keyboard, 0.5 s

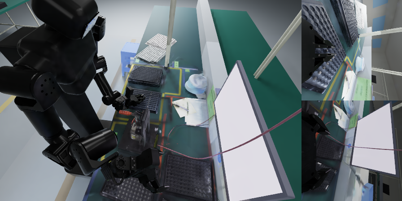R 65 599 139, 82 57 10, 11 2 -99, 107. L -58 873 733, 74 32 59, 62 0 -78, 18. Camera 913, 0 78 63, 100 -1 0

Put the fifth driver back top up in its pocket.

L> a1 f2 l1
